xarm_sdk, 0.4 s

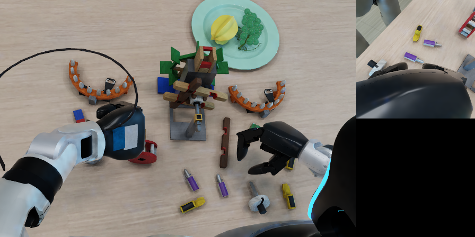R 206 -72 70, -42 59 -69, 79 61 4, 24, tips -34 69 133, -34 99 125, -59 42 53. L 256 207 113, 39 27 -88, -2 -95 -30, 20, tips 24 70 118, 25 98 120, 54 44 49. Camera 6 210 728, 41 -20 -89, -6 -98 19
right.set_servo_cartesian([206.4, -72.4, 70.4, 176.6, -46.0, 130.3])
right.set_gripper_position(212)
right.move_thumb(-33.6, 69.4, 132.5)
right.move_index(-34.3, 98.6, 125.2)
right.move_middle(-59.2, 42.2, 53.2)
left.set_servo_cartesian([255.7, 206.9, 113.4, -161.1, -21.4, -8.4])
left.set_gripper_position(180)
left.move_thumb(24.4, 69.7, 117.7)
left.move_index(24.6, 97.5, 119.7)
left.move_middle(54.4, 44.3, 48.7)

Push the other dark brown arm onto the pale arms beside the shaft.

right.set_servo_cartesian([207.7, -59.7, 64.3, 172.9, -28.5, 142.7])
right.set_gripper_position(198)
right.move_thumb(-33.4, 70.1, 132.4)
right.move_index(-34.1, 98.1, 125.0)
left.set_servo_cartesian([255.6, 206.6, 113.3, -161.1, -21.5, -8.5])
left.set_gripper_position(237)
left.move_thumb(24.3, 70.2, 117.6)
left.move_index(24.5, 97.2, 119.6)
